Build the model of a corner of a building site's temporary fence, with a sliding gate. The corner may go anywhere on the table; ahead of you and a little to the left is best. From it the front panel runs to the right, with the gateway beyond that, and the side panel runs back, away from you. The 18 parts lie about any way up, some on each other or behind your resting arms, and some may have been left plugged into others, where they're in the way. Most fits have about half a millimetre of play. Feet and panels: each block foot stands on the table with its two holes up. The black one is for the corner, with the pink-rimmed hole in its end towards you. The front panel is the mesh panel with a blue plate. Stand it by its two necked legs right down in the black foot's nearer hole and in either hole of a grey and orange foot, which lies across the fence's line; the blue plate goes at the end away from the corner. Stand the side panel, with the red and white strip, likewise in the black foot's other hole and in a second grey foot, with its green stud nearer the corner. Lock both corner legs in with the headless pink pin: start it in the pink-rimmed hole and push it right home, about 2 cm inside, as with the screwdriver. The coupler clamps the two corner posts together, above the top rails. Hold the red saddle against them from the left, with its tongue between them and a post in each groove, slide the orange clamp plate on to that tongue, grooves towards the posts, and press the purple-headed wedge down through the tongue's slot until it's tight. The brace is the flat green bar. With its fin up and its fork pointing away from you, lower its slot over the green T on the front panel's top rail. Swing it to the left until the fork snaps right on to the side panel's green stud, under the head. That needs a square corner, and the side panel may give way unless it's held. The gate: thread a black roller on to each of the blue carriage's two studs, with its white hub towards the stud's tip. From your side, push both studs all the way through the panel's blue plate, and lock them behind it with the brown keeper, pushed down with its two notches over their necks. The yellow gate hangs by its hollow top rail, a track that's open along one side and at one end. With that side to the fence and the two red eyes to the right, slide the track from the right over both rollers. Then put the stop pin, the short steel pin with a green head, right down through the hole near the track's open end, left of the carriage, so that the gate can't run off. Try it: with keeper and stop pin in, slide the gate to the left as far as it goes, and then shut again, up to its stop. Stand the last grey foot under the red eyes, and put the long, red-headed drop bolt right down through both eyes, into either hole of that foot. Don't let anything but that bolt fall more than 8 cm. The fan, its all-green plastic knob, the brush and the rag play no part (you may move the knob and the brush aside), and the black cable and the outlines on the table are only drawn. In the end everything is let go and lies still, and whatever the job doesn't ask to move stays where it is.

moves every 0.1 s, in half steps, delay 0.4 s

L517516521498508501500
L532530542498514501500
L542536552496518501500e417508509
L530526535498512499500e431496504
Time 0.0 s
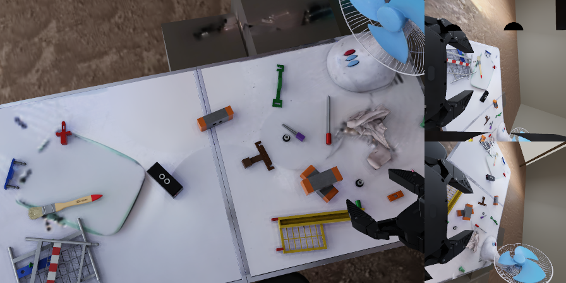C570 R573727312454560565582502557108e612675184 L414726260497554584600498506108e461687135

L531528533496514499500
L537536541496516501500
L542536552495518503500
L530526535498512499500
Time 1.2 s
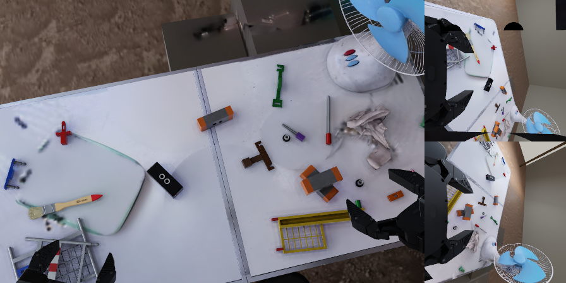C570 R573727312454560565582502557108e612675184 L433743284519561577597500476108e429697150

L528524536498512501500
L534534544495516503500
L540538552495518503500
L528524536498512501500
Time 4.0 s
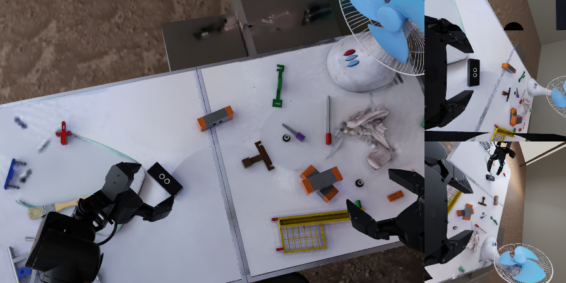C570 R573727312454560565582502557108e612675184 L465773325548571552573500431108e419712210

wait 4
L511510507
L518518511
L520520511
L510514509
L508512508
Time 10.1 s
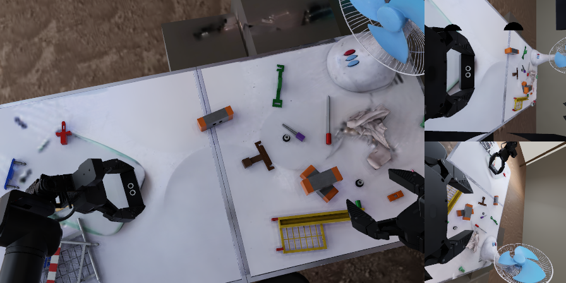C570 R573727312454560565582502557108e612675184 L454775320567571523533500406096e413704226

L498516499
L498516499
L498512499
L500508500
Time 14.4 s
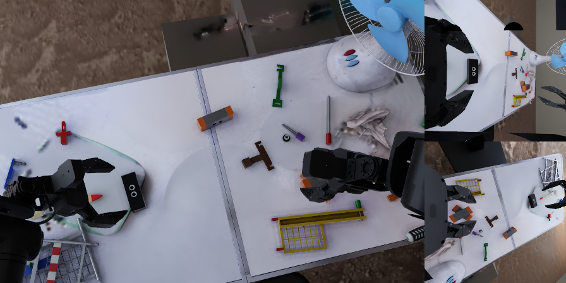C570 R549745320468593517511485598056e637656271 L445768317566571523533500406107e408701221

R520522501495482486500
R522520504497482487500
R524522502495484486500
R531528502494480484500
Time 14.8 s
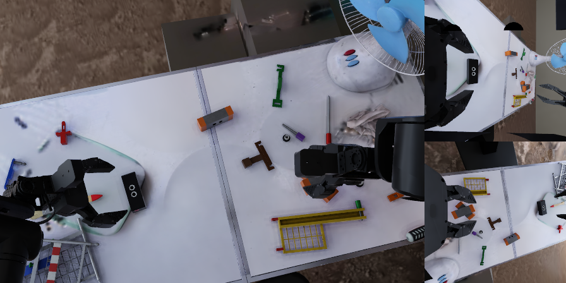C570 R551749321476596512497487599056e631642283 L445768317566571523533500406107e408701221

R536530503494480482500
R535528501496482482500
R520518501498488491500
R517516498498490493500
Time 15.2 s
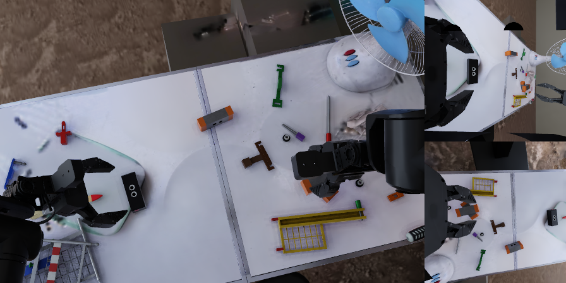C570 R555752322483598506483491598056e626636288 L445768317566571523533500406107e408701221

R519516499496492491500
R516514500496492491500
R512510501498492493500
R510508503499492496500
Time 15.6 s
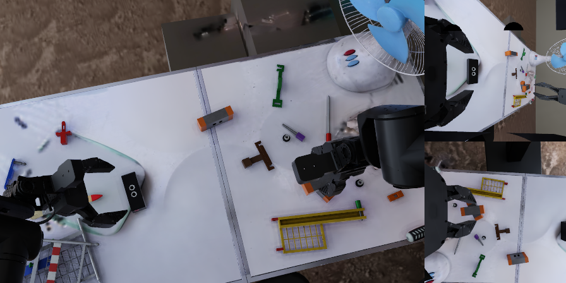C570 R560757323491600503472495596056e621633293 L445768317566571523533500406107e408701221

R510510501499494496500
R513510499497494495500
R513510499497494495500
R510508501499496496500
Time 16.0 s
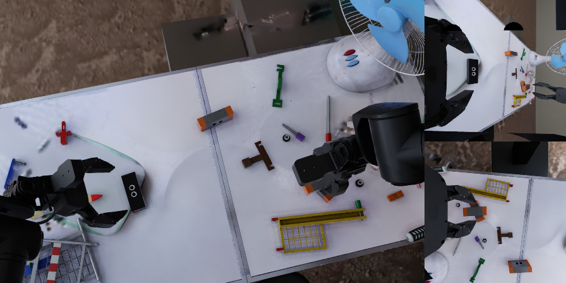C570 R562759323496600501466498594056e619632295 L445768317566571523533500406107e408701221

R507506498
R502502499
hold
hold
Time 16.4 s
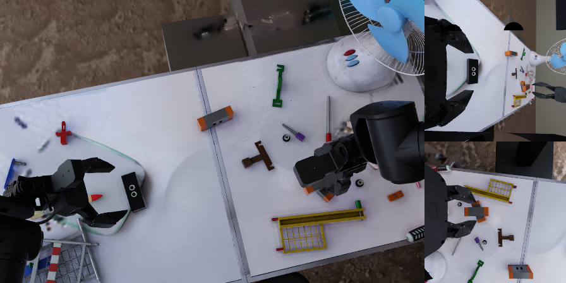C570 R564760324499600500462500593056e617631296 L445768317566571523533500406107e408701221

R502516501
R504528501
R502530501
R500520500
R498508499
hold
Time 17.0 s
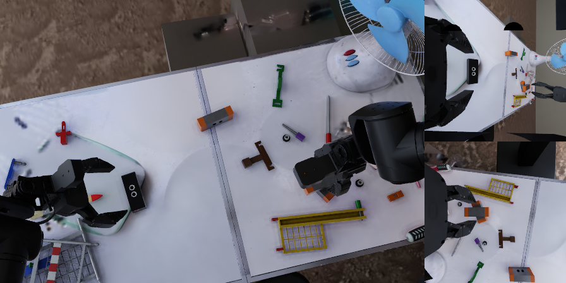C570 R565762324500600500462500592056e616632297 L445768317566571523533500406107e408701221

hold
hold
R499502502494498513460
R501502502489498526460
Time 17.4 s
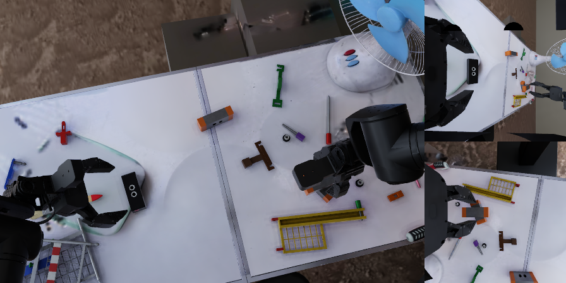C570 R565766324500600500462500592056e615634299 L445768317566571523533500406107e408701221

R513504506488504528460
R510504509491504525471
R507508506493502517483
R505514503496502509494
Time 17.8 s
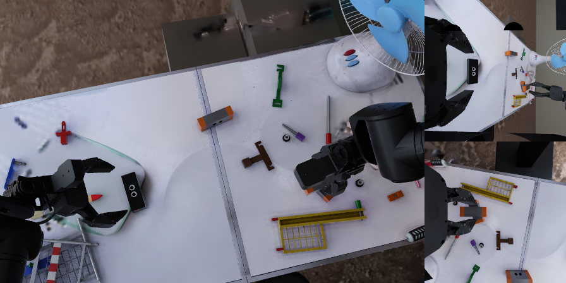C570 R563766323493600497459500591039e617635297 L445768317566571523533500406107e408701221

R504516499497502505500
R500500500500500500500
R500500500500500500500
R501498498
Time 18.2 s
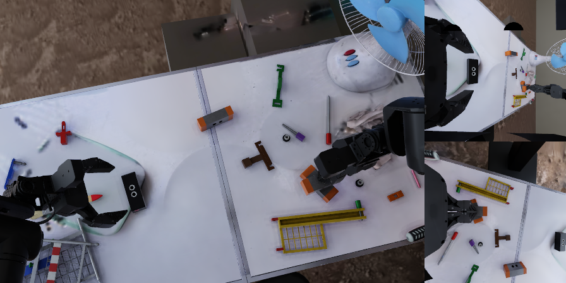C570 R564766325478597491460500592000e625639290 L445768317566571523533500406107e408701221

R502492499
R499494502
hold
hold
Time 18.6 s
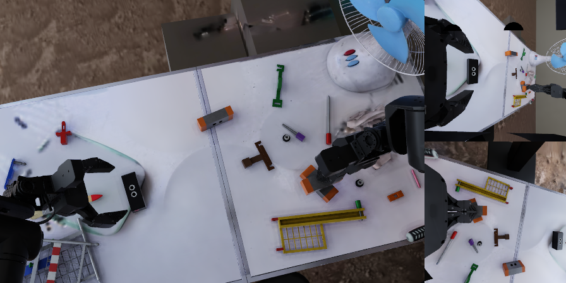C570 R563766325477597490460500592000e625639290 L445768317566571523533500406107e408701221

hold
R501500498500500500540
R501500498500500500540
R501500498500500500540
R500500500500500500531
R500500500500500500519
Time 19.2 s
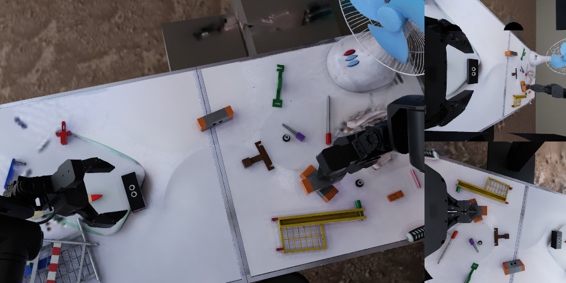C570 R563765325476597490460499592003e626639289 L445768317566571523533500406107e408701221

R500500500500500500510
hold
hold
hold
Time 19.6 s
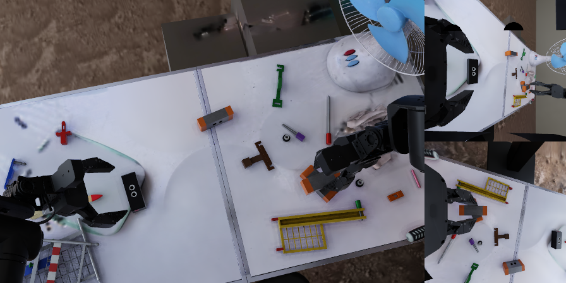C570 R564765325476597490460499592049e626639289 L445768317566571523533500406107e408701221

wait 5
R505508497
R508514494498502499500
R508512494
R503510497
R500510500
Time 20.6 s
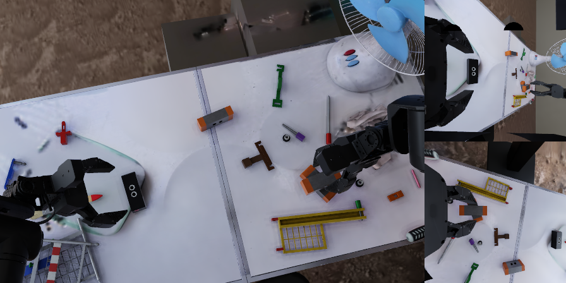C570 R564765325476597491460499592055e626639289 L445768317566571523533500406107e408701221

R501512498
R500512500
R498512499
R498512499
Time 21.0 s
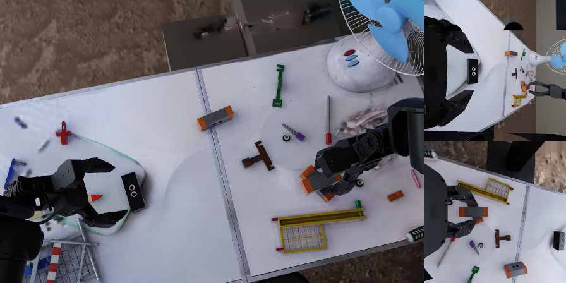C570 R565767324477597490461500592055e626640290 L445768317566571523533500406107e408701221

R498508499
R498502499500500500460
R498500501499500502460
R498500501499500502460
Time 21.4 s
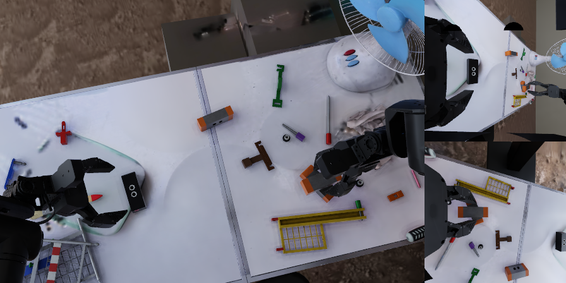C570 R565769324477597490461500592055e625641291 L445768317566571523533500406107e408701221

R499500502500502500465
R500500500500502500465
R500500500500500500465
hold
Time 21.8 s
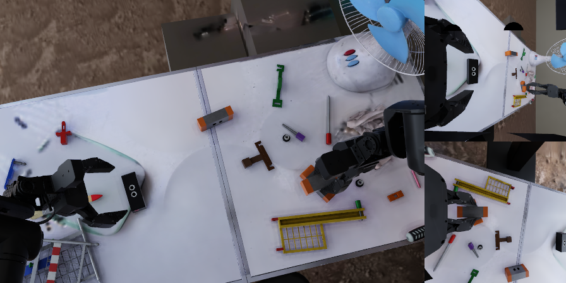C570 R564770324476597490461500592036e624641291 L445768317566571523533500406107e408701221

hold
hold
hold
R499476502 L507486504490494489500
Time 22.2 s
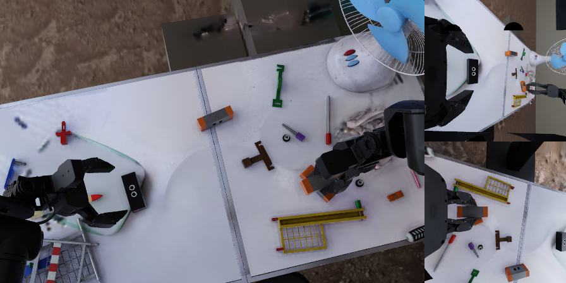C570 R564770324476597490462500592036e625641291 L445768317566571523533500406107e409701222

R498450501 L516470508481488476500
R467442508504506516490 L517462515481486472500
R439446513507510529490 L515464514480486474500
R457468507505508522490 L508480510488490484500
R453472506505508522490 L508478508490492485500
R440466507505510528490 L513472507485488479500
R447470505502508523490 L510478509488490484500
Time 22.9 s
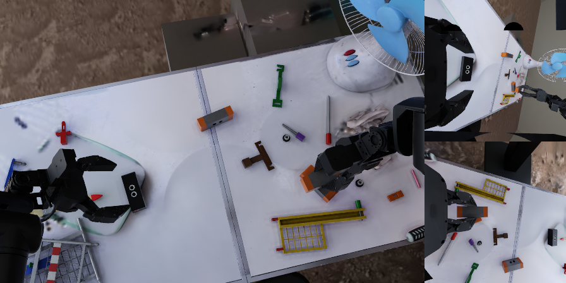C570 R561762324471595491464498593036e629642285 L449762318575563520539482409107e410702224

R447470507504508526490 L510478509488492484500
R438464508504510530490e514538471 L514470510483490477500
R450472503504510526490 L508476510488492482500
R448468507504508524490 L508478510488490484500
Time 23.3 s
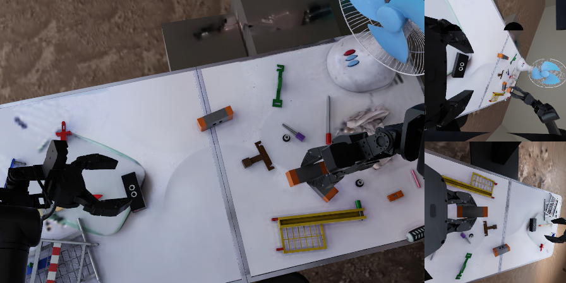C570 R552757325455589495471490595036e634648278 L451758320581555520542469415107e412702226

R438464506504510530490e502514494 L514472510483488479500
R453470506504506524490e500514494 L512476509488492482500
R455472507502508523490 L510476509488492482500
R440464509504512530490 L510472511483488479500
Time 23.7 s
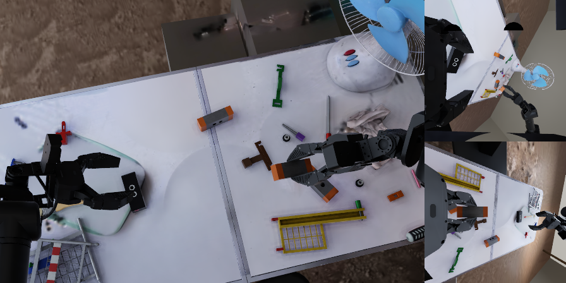C570 R542751326440580501479484596036e637655273 L454753321587546520542455421107e413702229

R448468507504510524490 L508478508488490484500
R447470505504508526490 L510478509488490484500
R436464508504510530490 L514472508483488477500
R449472505502508525490 L513478507488492482500
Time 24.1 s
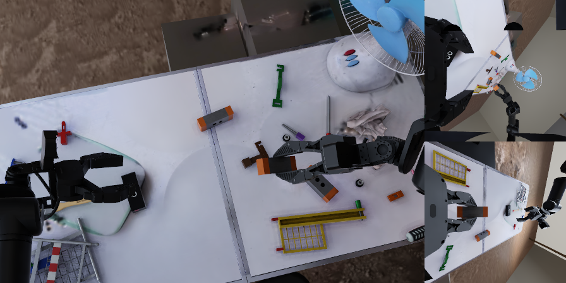C570 R532746327427568506488479597036e637660270 L456748323591535522540441430107e415703230

R448470509504510526490 L511478507488492482500
R437466510506512533490 L514472510481488476500
R452474502504508524490 L508482508488490484500
R453476506502508523490 L509480506488492484500
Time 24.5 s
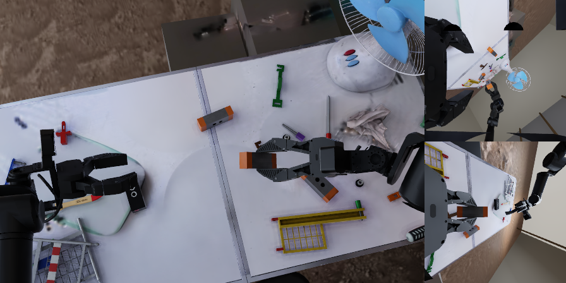C570 R521740327417554513499476597036e635672264 L459743325593525525536429439107e416704231

R439470513504512530490e455580467 L514470510483488477500
R450478503502508525490e462564471 L511478507488492484500
R451476506504508526490 L509480506488492484500
R441470511506512531490 L511470511483488477500
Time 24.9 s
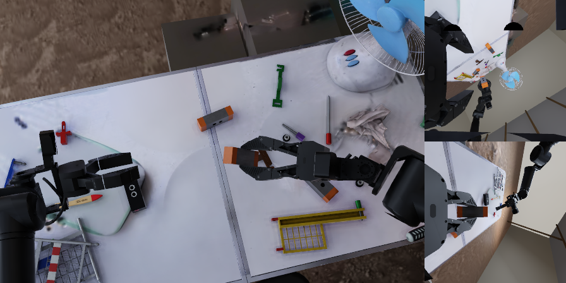C570 R512736329410539519509474596036e631684259 L461738326594516529529419449107e418705231

R451476504502508525490 L511478507488492482500
R451476506502508525490 L509480506488490484500
R441468513506512533490 L512472509483488477500
R450476503502508523490 L509478504488492482500
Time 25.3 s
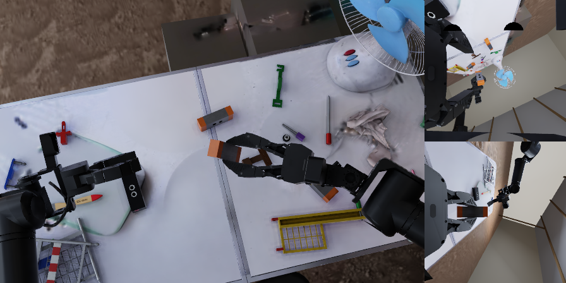C570 R502732330406522526520474594036e623696254 L464733328594506534521411460107e420707231

R455480505501508521490 L505482505490492485500
R456474509504510524490 L506478508488490482500
R450476501504508526490 L509480506486490482500
R472484505502504515490 L503486505492494490500e495502488
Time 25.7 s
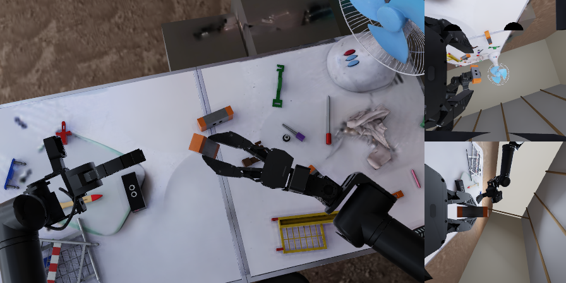C570 R491728331406504533531477592036e612707251 L466728330591497540510405471107e425710230

R476484506501504513490 L501488504496496493500e485498488
R476482506503504513490 L502504501491496496500
R473484501503504513490 L506494502492496492500
R480486505501504511490 L502492501494496492500
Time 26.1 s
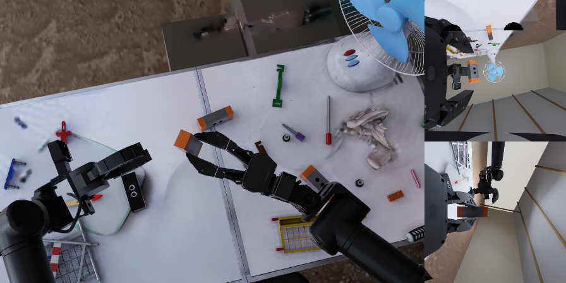C570 R484725331408490538539480590036e601713249 L468724331588490546500402479107e429712230

R484486504502502509490 L499492502497496495500e491500487
R487486503502502509490 L499496502497496495500e483498485
R487488503502502507490 L502510499494498498500
R487488503502502507490 L504506499495498497500
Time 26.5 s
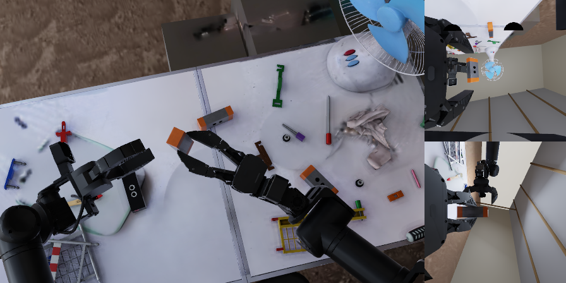C570 R479723332410483540543482589036e595716248 L469722332587489549496401484107e429713228

R489486503502502507490 L502498501
R489488501500502506490 L500498500497498497500e482496489
R494490500 Le480494489
R498492501 L503514497
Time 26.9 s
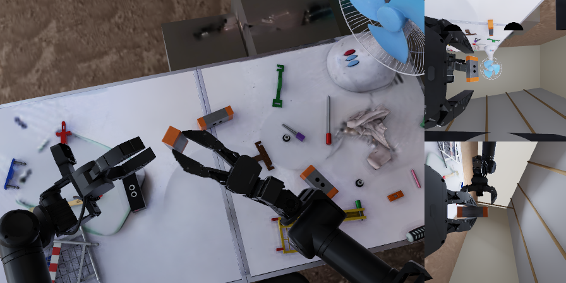C570 R477722332411479541545484588036e591717248 L470721332585487551493401486107e428713226

R499492502 L502508499
R498492501
R498490501
R498490501
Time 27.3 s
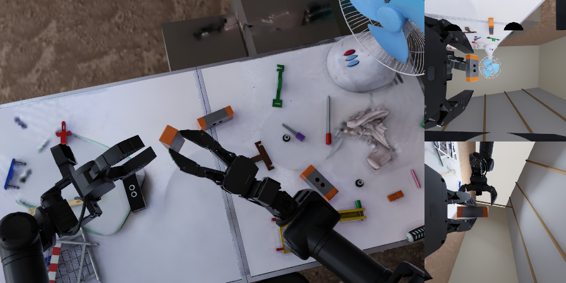C570 R476722332412477542546485588036e588718248 L470720332584486552491401487107e427713225

R498490501
R499490502
R499490502
R498492499
R500492500
R500492500
R498492499
R500494500
R500494500
R500494500
R500494500
R500494500
R499494502
R499496502
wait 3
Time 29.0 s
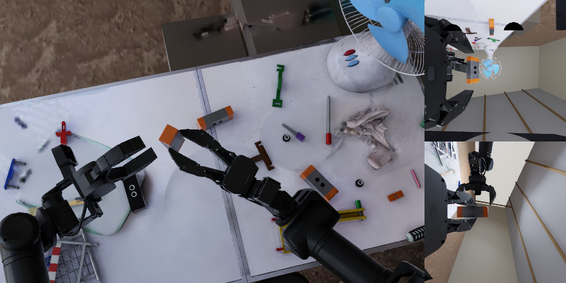C570 R476721332412477542546485587036e588718248 L470720332584486552492401487107e427713225

L514500510
L527500515500498500500
L533498517
L520496510e497500497
L516496510500498500500e490496497
L516502508
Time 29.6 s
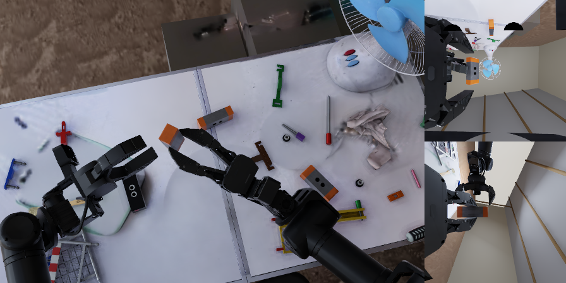C570 R476721333412476542546485587036e588718248 L471721333584487552492401488107e427713225

L517498505
L513498506
L513496507
L513494507
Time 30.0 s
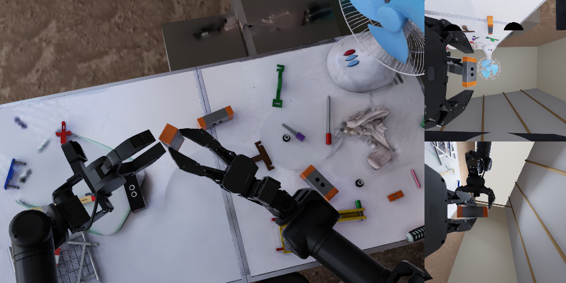C570 R476721333412476542546485587036e588718248 L475721336583486554492401488107e428713226

L511494507e493496504
L511494507e491494502
L508500502500502500460
L504498501500502500460
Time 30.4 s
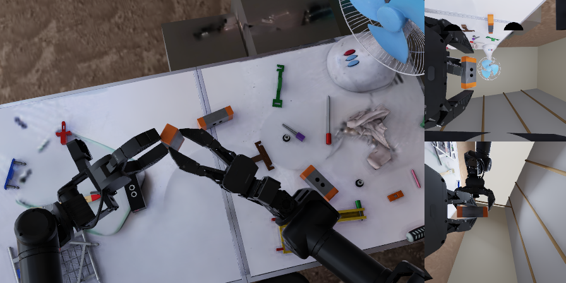C570 R475721333412476542546485587036e588718248 L477721337583487554492401488107e429713226

L499498502500500500460
L502500501499500502460
L502500501499500502460
L500500500500500500460
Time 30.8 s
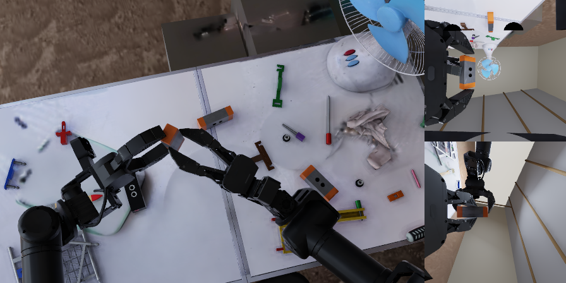C570 R476721333412476542546485587036e588718248 L479720338583486553491401488100e428713226

hold
hold
hold
hold
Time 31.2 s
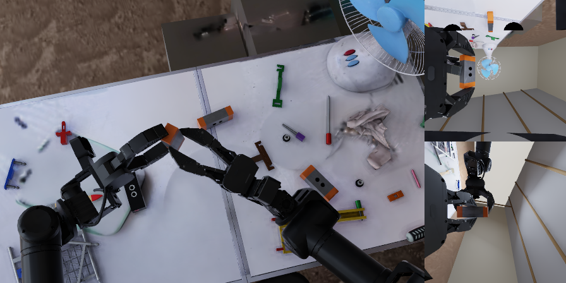C570 R476721333413476542546485587036e588718248 L479720338583486553491401488096e428713227

R499500498500500500514
R499500498500500500512
R499500498500500500510
R501506502 L502494501
R501506502 L502494501
R501506502 L502496501
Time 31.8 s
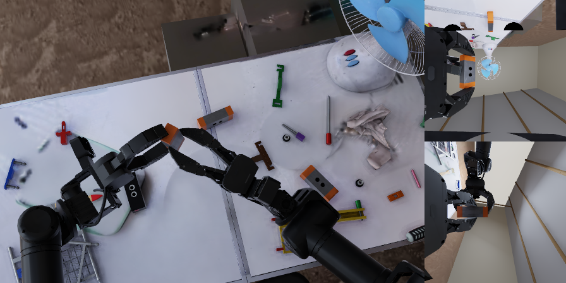C570 R475720333412476542546485587039e588718248 L479720338583486553491401488096e428713227

R501506502 L502496501
R518510494 L502496501
R530514489 L500496500
R535516486 L500494500
R522510494 L500496500
R518510496
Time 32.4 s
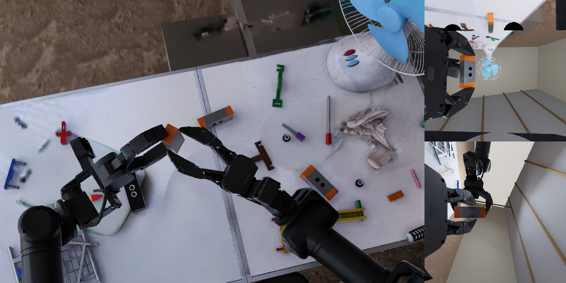C570 R476720332412475542546484587046e588718248 L479721338583487553492401488096e428713227

R519508497
R522510495
R518508496
R515506498
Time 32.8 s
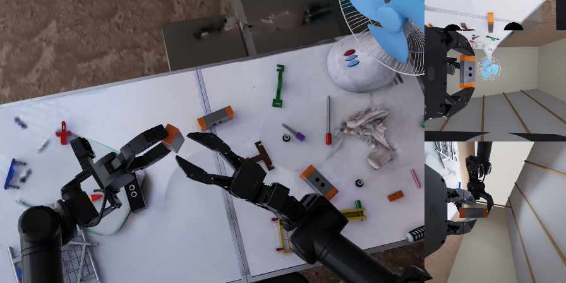C570 R480722330412476542546485588046e592717246 L479721338583486553491401488096e428713227

R515506498
R515508498
R515508498
R510506501
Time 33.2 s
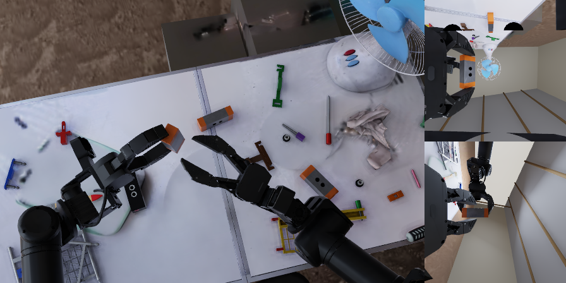C570 R483722328412476542546485588046e593717245 L479721338583486553491401488096e428713227

R508506502
R505504503
R505504503
R503504503
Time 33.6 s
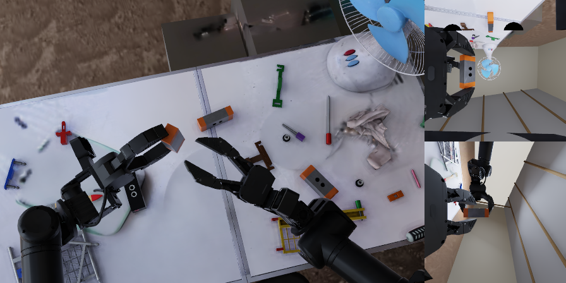C570 R484723328412476542546485588046e594717244 L479720338583486553491401488096e428713227

R503504503
R503504503
R503504503
R503504503
R503504503
R503504503
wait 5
R529498499494504492500 L487516509500494515490
R560496499485508486500 L473534516501486529490
R547494496490506489500 L474524512501490521490
R545494493490504489500 L477524510499490520490
R559494497485506486500 L469536517498486531490
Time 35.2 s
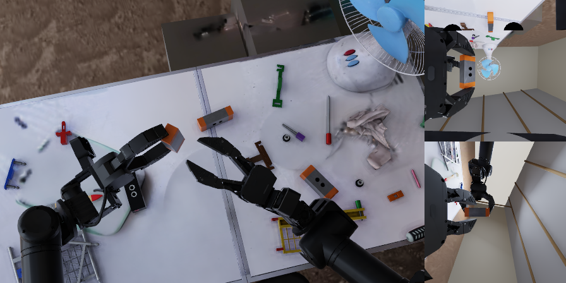C570 R486724328413477543547485587046e596716244 L479721338583487554493401488096e428713226

R546492498490504489500 L474526512500490523490
R543492493490504489500e547464477 L477526510500490523490
R559494495485508486500e559448474 L469536517500486533490
R546492498490506489500 L475524510500490523490
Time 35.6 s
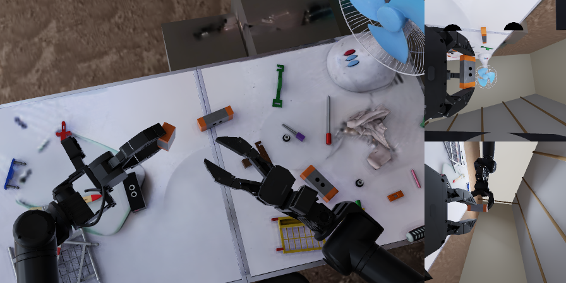C570 R497724329413490549550489586046e609709239 L474727341579502561512401488096e427714223

R514496493 L477520510501492519490
L471534515499488527490
L466540518500484533490
L467538516501484535490
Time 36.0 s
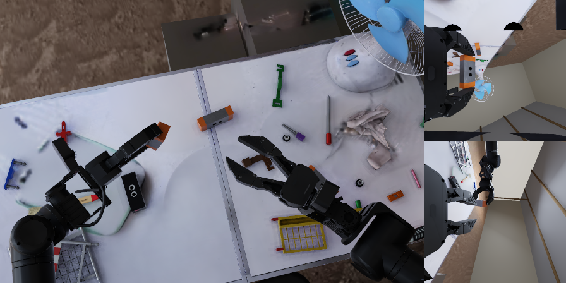C570 R507723329415501553553492585046e620701236 L468733344573516567530405490096e426714220

L467540516499486535490
L466540518499486535490
L464540517501484535490
L467540516501484535490
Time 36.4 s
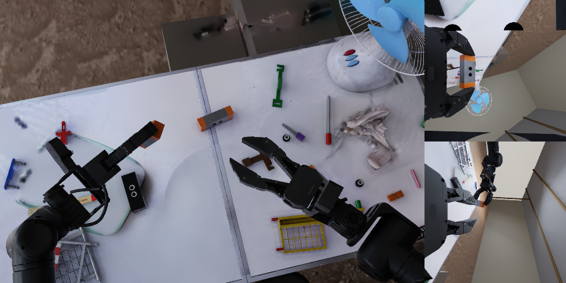C570 R508723328415503553553492585046e622699235 L462739347561530573549413494096e426715217

L469540517500486533490
L470538519500486533490
L466538520499484535490
L468538518500486533490
